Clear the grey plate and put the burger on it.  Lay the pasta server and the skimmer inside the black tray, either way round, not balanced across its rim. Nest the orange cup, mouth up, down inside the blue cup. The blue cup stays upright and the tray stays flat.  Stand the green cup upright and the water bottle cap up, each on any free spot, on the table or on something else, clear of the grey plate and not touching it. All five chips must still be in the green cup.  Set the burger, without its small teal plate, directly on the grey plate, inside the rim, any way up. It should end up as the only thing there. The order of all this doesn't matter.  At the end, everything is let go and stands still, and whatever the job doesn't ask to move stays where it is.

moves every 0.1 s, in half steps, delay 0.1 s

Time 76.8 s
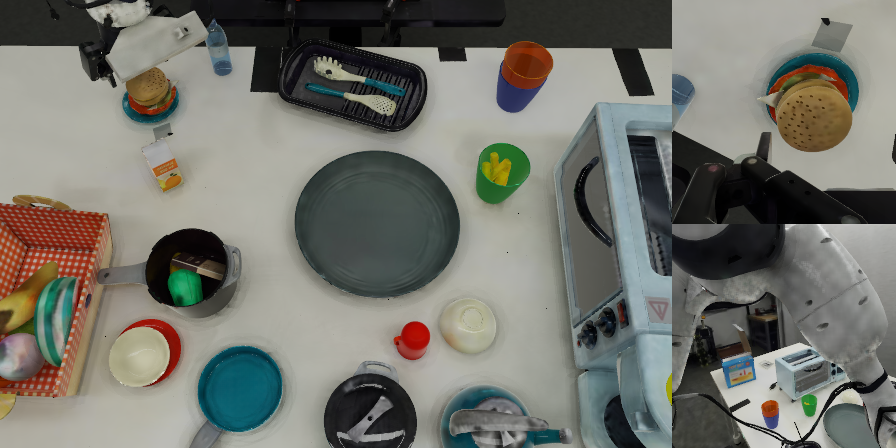C564 R424691409484598515422497438088e502547452

R488564504507494503500
R487538499504494502500
R488522496503494501500
R489512498503494501500
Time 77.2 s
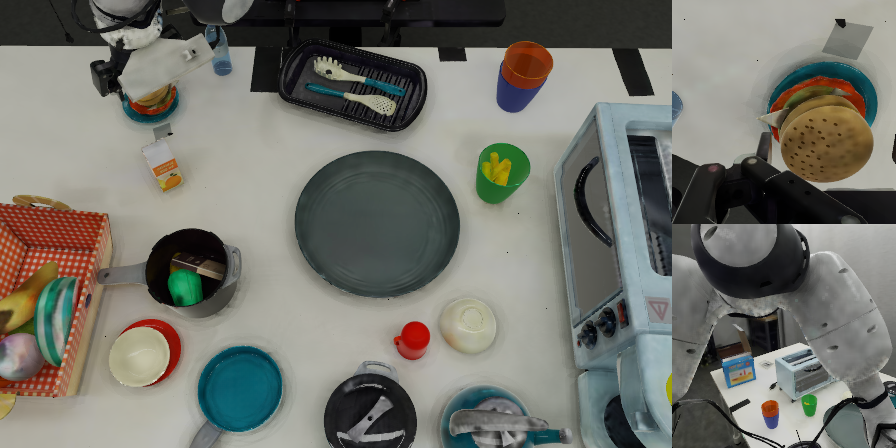C564 R423698409483597517421497438088e501552447

R490510500502494499500
R498512511506494498500
R503516522509494496500
R504514519509496496460
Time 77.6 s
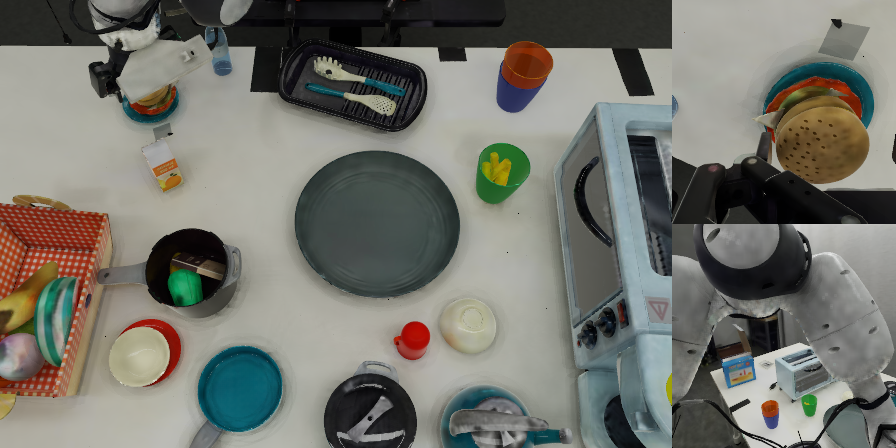C564 R423698409483597517422497437088e501552446

R504512517508496497460
R503510515506496498460
R504508512506496498460
R502506511506496498460
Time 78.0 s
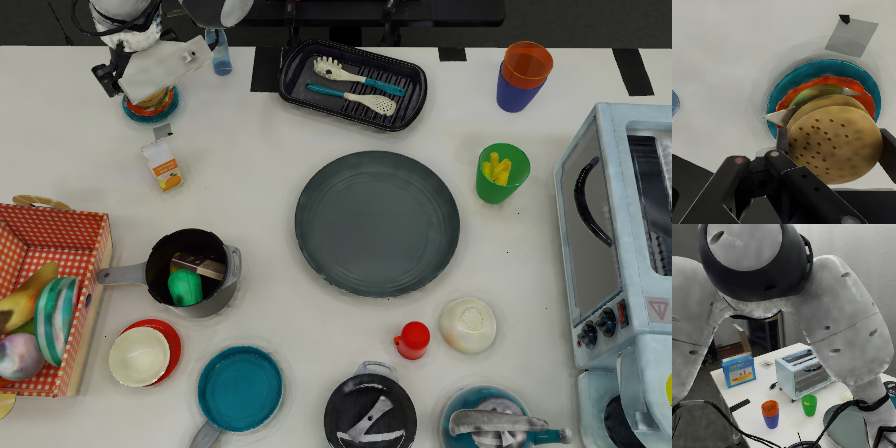C564 R423699410483597518422498437063e501553446

R504508512506496498460
R504508512506498498460
R504508512506498498460
R504508512
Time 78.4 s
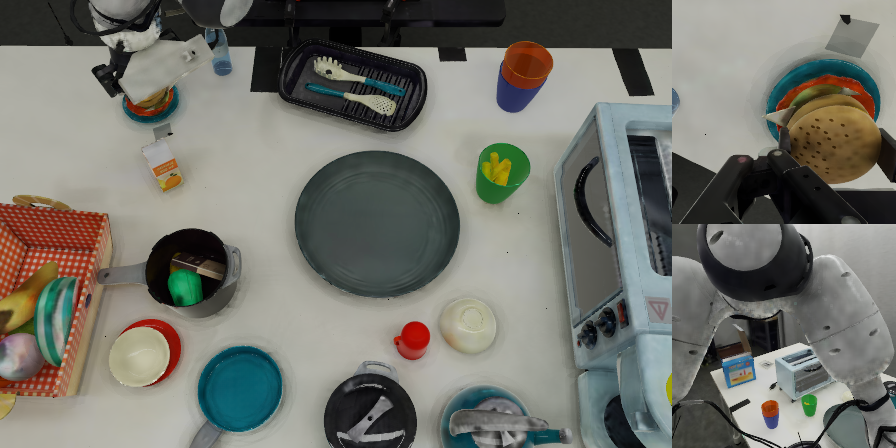C564 R423699410483597518423499436063e501553446

R502508511
R502508511
R504508509
R508494519506502498490
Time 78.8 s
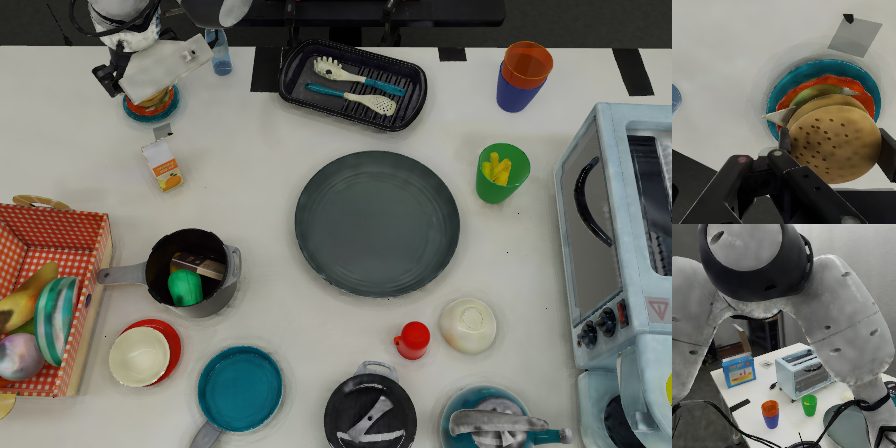C564 R423699410484597519423500436063e501553446

R512482528509502499490
R510450525509502499490
R507418517
R504410502
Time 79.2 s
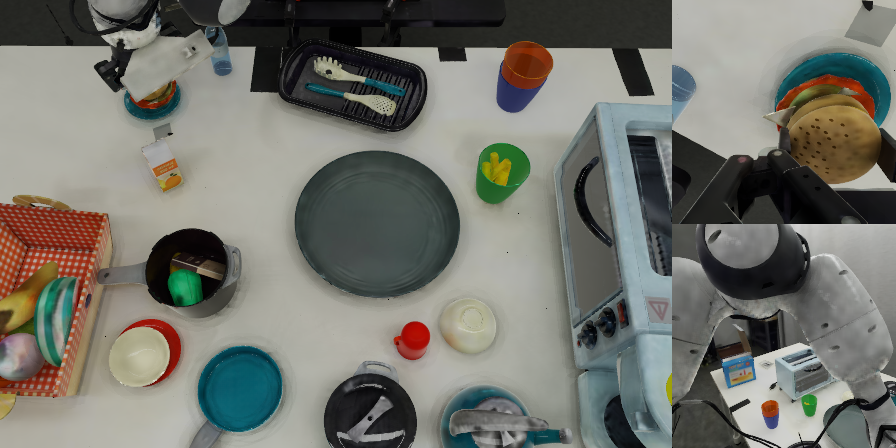C564 R423696414485596525424505436063e502552447

R508412494
R509432484490504500490
R507450478487504502490
R505466482488504504490
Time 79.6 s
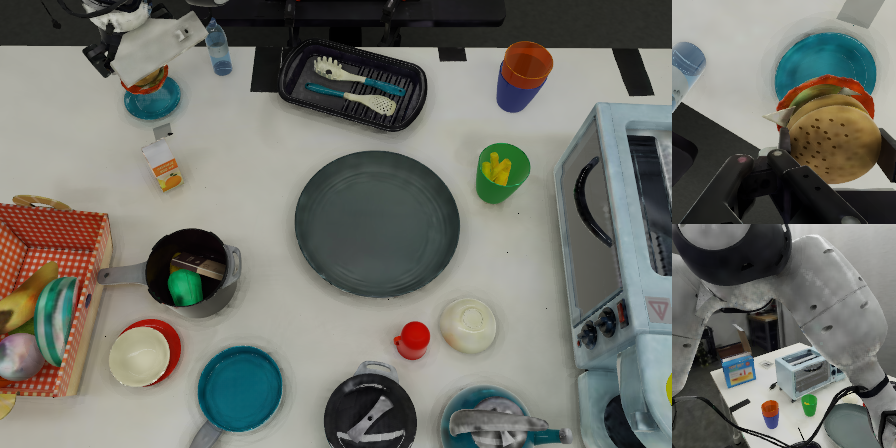C564 R422688413485596524424504435063e504548450

R506474488491502504490
R506478491492502503490
R504480492492504503490
R504480492492504503490
R504480492492504503490
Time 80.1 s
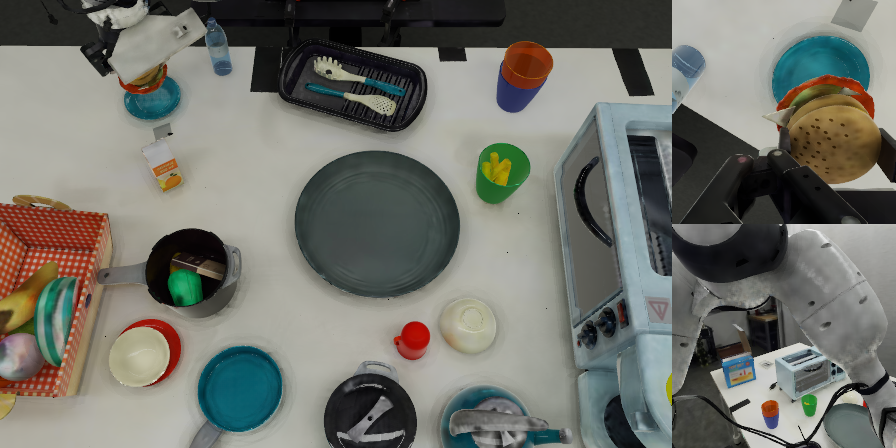C564 R423687412485596523424503435063e504547452

R504480492492502503490
R505484494494502502490
R503490498
hold
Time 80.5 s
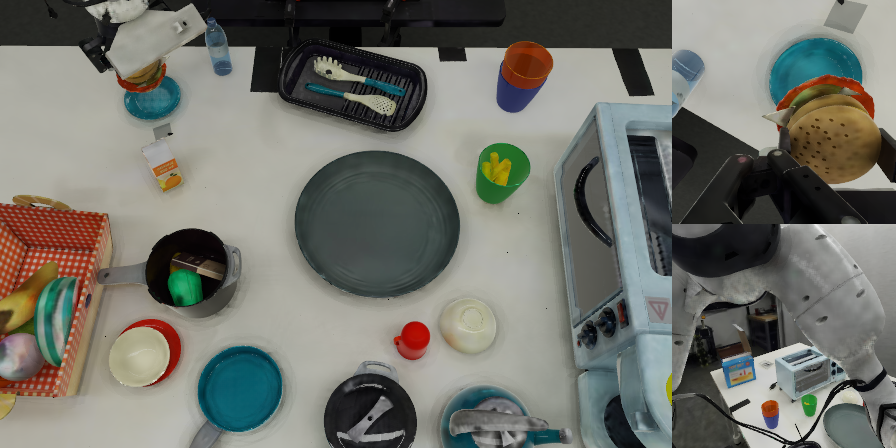C564 R423684411484597520423501436063e504545454

hold
R497504499
R497504499
R496504498
